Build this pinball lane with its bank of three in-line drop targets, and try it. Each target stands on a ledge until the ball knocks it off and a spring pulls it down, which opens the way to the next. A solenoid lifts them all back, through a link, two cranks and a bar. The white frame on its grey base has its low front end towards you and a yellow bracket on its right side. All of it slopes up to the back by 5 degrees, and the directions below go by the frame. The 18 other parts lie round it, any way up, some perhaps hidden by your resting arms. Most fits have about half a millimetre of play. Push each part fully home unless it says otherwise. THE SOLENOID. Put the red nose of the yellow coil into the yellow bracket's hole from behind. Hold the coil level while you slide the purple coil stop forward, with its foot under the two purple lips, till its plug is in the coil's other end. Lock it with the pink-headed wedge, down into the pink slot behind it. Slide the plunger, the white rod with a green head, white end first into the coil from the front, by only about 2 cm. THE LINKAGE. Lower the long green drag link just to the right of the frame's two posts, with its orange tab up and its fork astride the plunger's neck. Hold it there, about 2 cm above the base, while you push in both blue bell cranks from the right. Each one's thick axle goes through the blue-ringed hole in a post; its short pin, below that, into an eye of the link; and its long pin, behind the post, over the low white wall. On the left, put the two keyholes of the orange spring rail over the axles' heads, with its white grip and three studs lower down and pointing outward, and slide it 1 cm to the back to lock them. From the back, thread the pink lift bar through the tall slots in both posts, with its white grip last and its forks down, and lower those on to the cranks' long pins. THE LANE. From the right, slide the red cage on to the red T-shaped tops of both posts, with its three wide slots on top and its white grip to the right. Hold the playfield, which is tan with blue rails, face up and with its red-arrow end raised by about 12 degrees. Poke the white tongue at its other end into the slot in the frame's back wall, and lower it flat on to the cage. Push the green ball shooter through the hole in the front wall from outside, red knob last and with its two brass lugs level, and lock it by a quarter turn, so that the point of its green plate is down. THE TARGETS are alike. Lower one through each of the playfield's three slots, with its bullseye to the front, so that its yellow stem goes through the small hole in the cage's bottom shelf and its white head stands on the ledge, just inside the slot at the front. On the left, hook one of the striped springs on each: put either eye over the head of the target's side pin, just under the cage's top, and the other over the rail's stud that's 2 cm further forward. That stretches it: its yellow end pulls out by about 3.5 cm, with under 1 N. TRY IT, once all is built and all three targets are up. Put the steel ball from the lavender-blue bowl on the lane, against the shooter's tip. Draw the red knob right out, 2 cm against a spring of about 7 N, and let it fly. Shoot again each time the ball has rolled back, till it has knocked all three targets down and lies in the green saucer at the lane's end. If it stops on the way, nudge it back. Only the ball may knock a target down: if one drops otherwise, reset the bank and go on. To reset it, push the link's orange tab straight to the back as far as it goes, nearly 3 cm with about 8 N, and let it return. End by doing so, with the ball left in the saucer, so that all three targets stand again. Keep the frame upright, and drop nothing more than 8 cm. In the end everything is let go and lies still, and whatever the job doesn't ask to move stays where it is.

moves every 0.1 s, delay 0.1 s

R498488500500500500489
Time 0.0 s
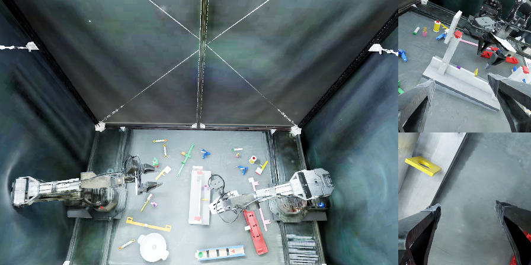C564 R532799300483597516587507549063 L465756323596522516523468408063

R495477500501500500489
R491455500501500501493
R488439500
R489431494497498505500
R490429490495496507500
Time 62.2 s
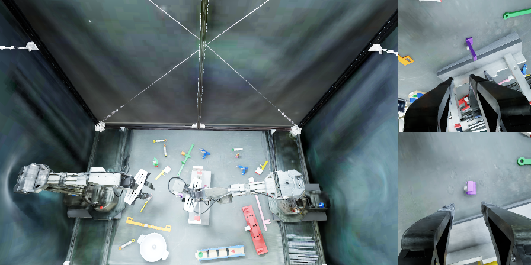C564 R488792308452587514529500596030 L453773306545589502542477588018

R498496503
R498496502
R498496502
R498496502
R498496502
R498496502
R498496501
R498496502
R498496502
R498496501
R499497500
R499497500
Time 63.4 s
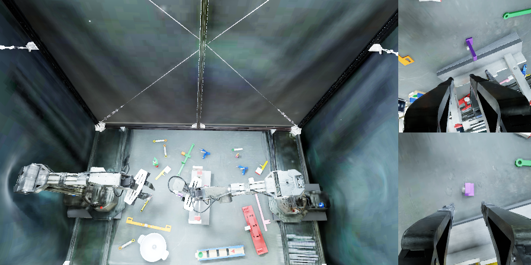C564 R488792309452587514529501596030 L453773306545589502542477588018

R499497500
R499497500
R499497500
R499497500
R499497500
R499497500
R499498500
R499498500
R499498499
R499497500
R496506502500500500504
R492513504
R492512503
R493513503
R492513503500501499500
R493511502
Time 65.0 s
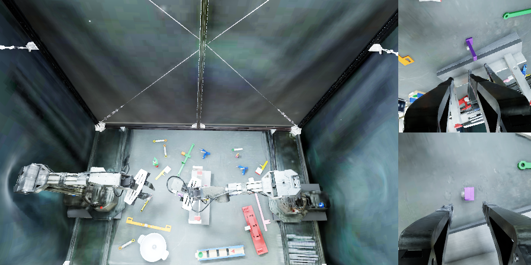C564 R486796310452587514529501596033 L453773306545589502542477588018

R494509503
R495508502
R495508502
R495506502
R494506502
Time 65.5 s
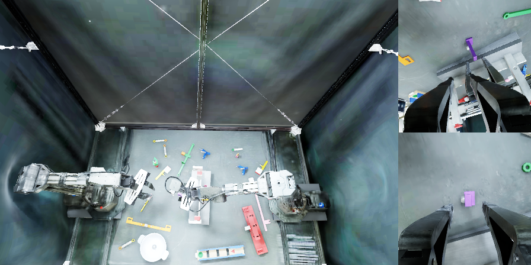C564 R484800310453587514529500596033 L453773306545589502542477588018

R494506502
R495506502
R496503501
R497502500
R498501501
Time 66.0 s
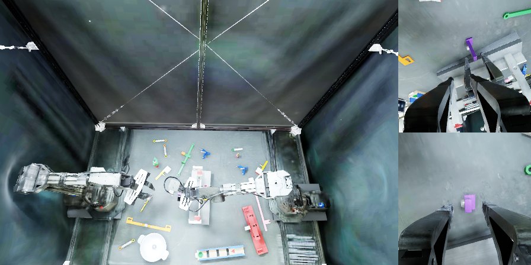C564 R483802311453587514529500596033 L453773306545589502542477588018

R498501501
hold
hold
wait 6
R500500499500500500467
R500499499500500501467
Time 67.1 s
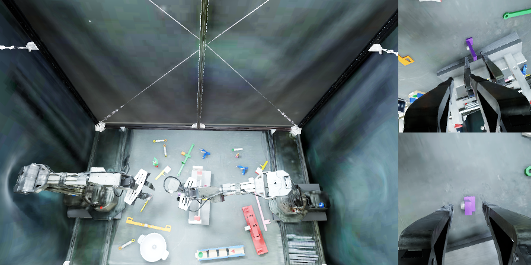C564 R482802311453587514530500595020 L453773306545589502542477588018

R500499499500500500480
R501500499500499500494
R501500499500500500494
R501500499500500500494
R502501499
R502501499
R502501499
R502501499
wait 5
R501494500
R501488500
R500477499
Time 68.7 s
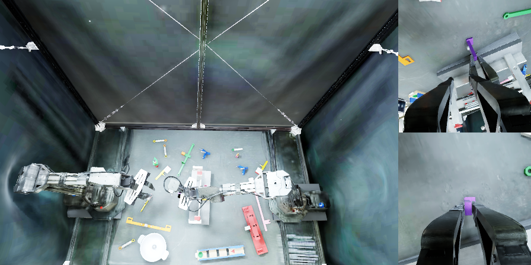C564 R483802311454587515531500595007 L453773306545589502542477588018

R499466499
R497458495499497504494
R498457492498496504494
R500455488497495505494
R503454484496494506494
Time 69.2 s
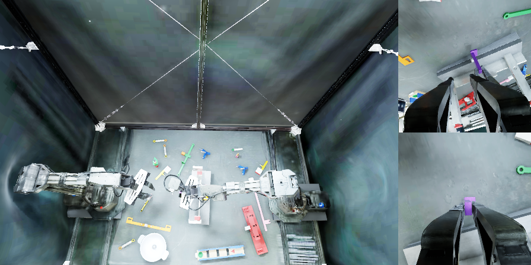C564 R484792310454588512528501596007 L453773306545589502542477588018

R509449481496491507494
R516448479496489507494
R527451481497487506494
R534454485497486506494
R536472499500487503494
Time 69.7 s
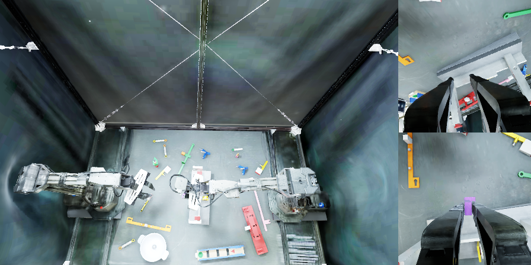C564 R491771303445584501513508599007 L453773306545589502542477588018

R535491514503490501494
R531503522505494500494
R528510525505496499494
R526514525506495498494
R524515524506496498494
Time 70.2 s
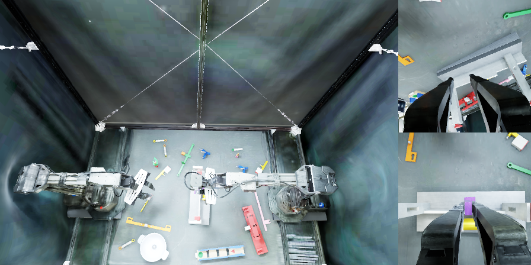C564 R506769309445583498499501600007 L453773306545589502542477588018

R524518524506497498494
R525519524506497497494
R518515518504498498494
R517518517504499498494
R517520516504499498494
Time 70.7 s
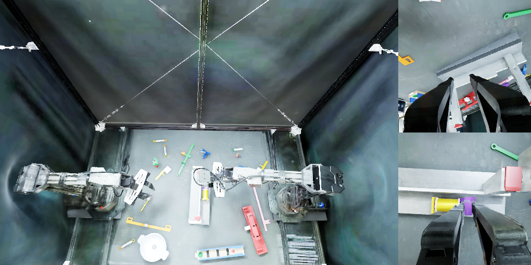C564 R516776319448585503494492600007 L453773306545589502542477588018

R515519514503499497494
R507518510501502498494
R500519506500504499494
R498520503499504499494
R498520502499504498494
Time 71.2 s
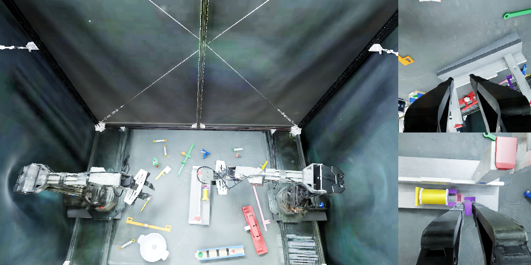C564 R519781323449586507496490599007 L453773306545589502542477588018

R499516501
R498514500
R497513498499502499494
R496513498498502499494
R496514496498502499494
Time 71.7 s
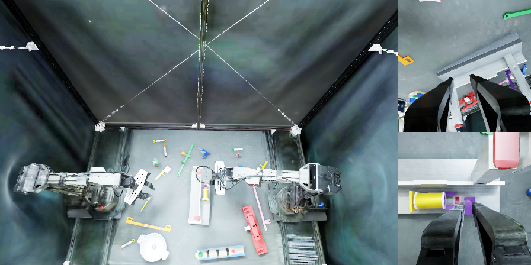C564 R518785325449586509500490600007 L453773306545589502542477588018

R495513496
R496512496498502499494
R497510496
R498508497
R499506497
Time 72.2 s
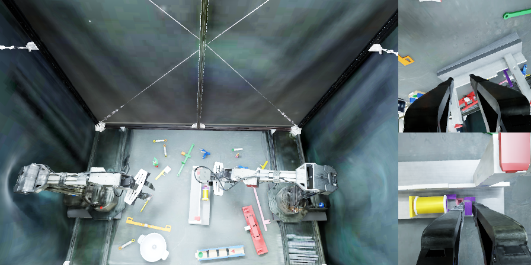C564 R517787324449586508503492600007 L453773306545589502542477588018

R499506497
R499506497
R498505497
R499506497
R499506497
R499506497
R498505497
R498505497
R499504498
R499503498
R499503498
R499503498
R499503498
R499503498
R499503498
R499503499
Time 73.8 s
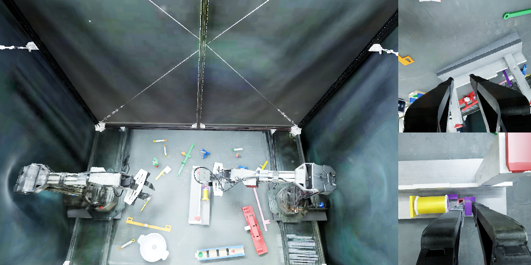C564 R517789323450586508503492600007 L453773306545589502542477588018

hold
hold
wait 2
R499502500
R499505501
R500505501
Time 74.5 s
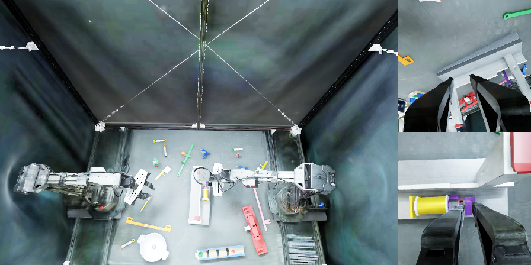C564 R516790323450586508503492600007 L453773306545589502542477588018

R501506500500499499494
R501507500
R501508500
R501506497
R502504495
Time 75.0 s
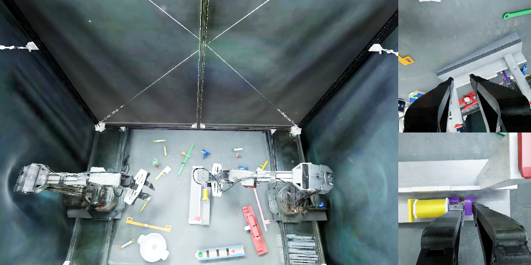C564 R515791323450586508503493600007 L453773306545589502542477588018

R503504494
R503504497
R503503499
R503503500
R503503500
